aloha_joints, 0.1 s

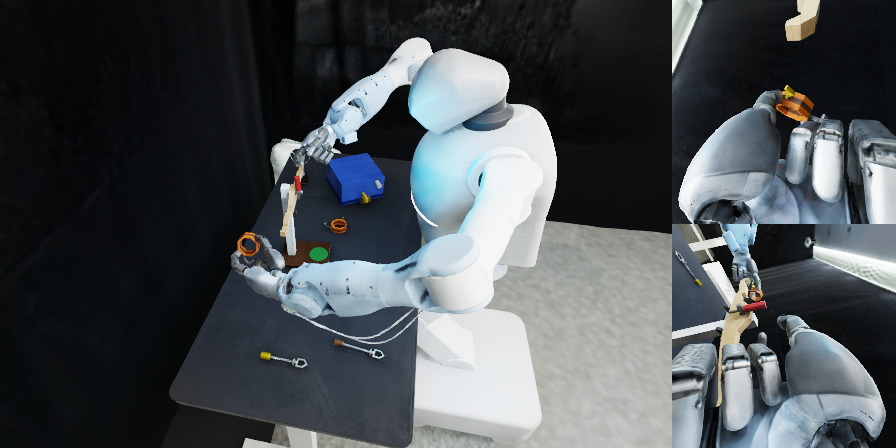R joints 122 -52 -36 105 21 -4 -7, 491 -49 332, 3 100 1, -55 0 84, 32, tips -54 -73 198, -50 -110 198, -27 -76 98, -7 -80 92, 11 -87 83. L joints 100 -64 -28 82 10 5 14, 583 271 274, 40 -91 8, 73 26 -63, 49, tips -52 68 199, -53 129 200, -22 76 100, -3 78 94, 16 85 83. Camera 309 932 973, 7 -74 -67, -100 -10 0
[1.737, -1.123, -0.494, 1.429, 0.168, 0.081, 0.246, 0.51, -0.052, 0.068, 0.199, -0.053, 0.129, 0.200, -0.022, 0.076, 0.100, -0.003, 0.078, 0.094, 0.016, 0.085, 0.083, 2.129, -0.914, -0.628, 1.829, 0.375, -0.074, -0.130, 0.34, -0.054, -0.073, 0.198, -0.050, -0.110, 0.198, -0.027, -0.076, 0.098, -0.007, -0.080, 0.092, 0.011, -0.087, 0.083]

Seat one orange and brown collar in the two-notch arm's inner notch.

[1.721, -1.150, -0.487, 1.471, 0.179, 0.089, 0.255, 0.01, -0.052, 0.068, 0.199, -0.053, 0.129, 0.200, -0.022, 0.076, 0.100, -0.003, 0.078, 0.094, 0.016, 0.085, 0.083, 2.129, -0.914, -0.628, 1.829, 0.375, -0.074, -0.130, 0.35, -0.054, -0.073, 0.198, -0.050, -0.110, 0.198, -0.027, -0.076, 0.098, -0.007, -0.080, 0.092, 0.011, -0.087, 0.083]
